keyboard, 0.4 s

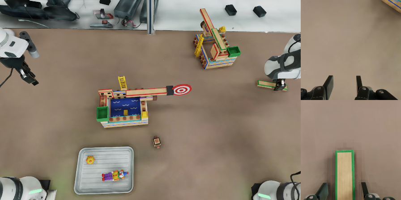R 712 886 549, 26 96 -5, -20 0 -98, 57. L -492 661 435, 4 100 -5, 58 -6 -81, 40. Camera 904, 0 89 45, 100 -1 0

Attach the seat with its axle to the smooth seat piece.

R> x4 L> x1
